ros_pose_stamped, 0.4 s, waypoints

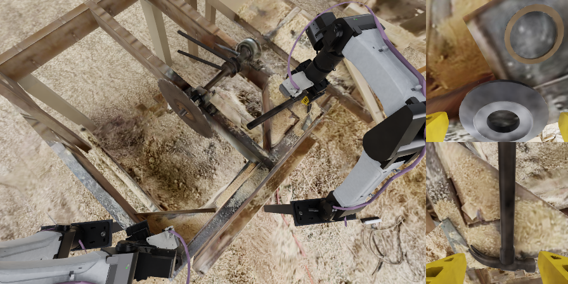R 376 -334 134, -6 8 -99, 89 46 -1, 58. L -46 181 13, 1 2 -100, -96 -29 -1, 88. Camera 55 6 722, 29 -8 -96, -10 -99 5
right_pose: {position: {x: 0.3762, y: -0.3337, z: 0.1340}, orientation: {x: -0.520, y: -0.853, z: -0.022, w: 0.046}}
right_gripper: {position: 0.0580}
left_pose: {position: {x: -0.0463, y: 0.1806, z: 0.0129}, orientation: {x: -0.803, y: 0.596, z: 0.004, w: 0.011}}
left_gripper: {position: 0.0885}

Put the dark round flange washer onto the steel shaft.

right_pose: {position: {x: 0.3762, y: -0.3337, z: 0.1340}, orientation: {x: -0.520, y: -0.853, z: -0.022, w: 0.047}}
right_gripper: {position: 0.0581}
left_pose: {position: {x: -0.0464, y: 0.1796, z: 0.0158}, orientation: {x: -0.803, y: 0.596, z: 0.002, w: 0.009}}
left_gripper: {position: 0.0630}
